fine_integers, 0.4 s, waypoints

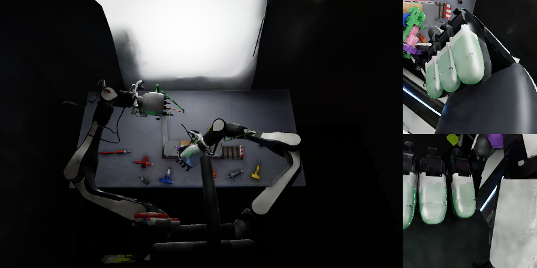R 300 55 126, 3 0 -100, 72 -69 2, 13, tips 31 85 66, 35 48 73, 15 70 -3, 30 67 -19, 44 66 -31. L 447 187 284, 28 -10 -96, -5 -99 9, 85, tips 3 -131 86, 2 -22 91, 16 -80 19, 36 -79 13, 54 -79 7. Camera -132 25 1203, 46 -3 -89, -1 -100 2
29978,5506,12578,28764,12280,430,1329,3081,8515,6626,3501,4834,7287,1476,6969,-321,2984,6694,-1874,4394,6615,-3142,44681,18700,28389,30120,-594,4299,8496,287,-13113,8569,250,-2173,9137,1602,-7954,1944,3595,-7889,1319,5396,-7940,722

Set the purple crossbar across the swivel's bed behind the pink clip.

30071,5435,11603,28817,12232,376,0,3080,8537,6632,3501,4819,7293,1476,6969,-321,2986,6694,-1872,4395,6615,-3141,44697,18719,28389,30109,-606,4326,8924,301,-13040,8583,250,-2172,9137,1602,-7954,1945,3594,-7889,1316,5396,-7940,722
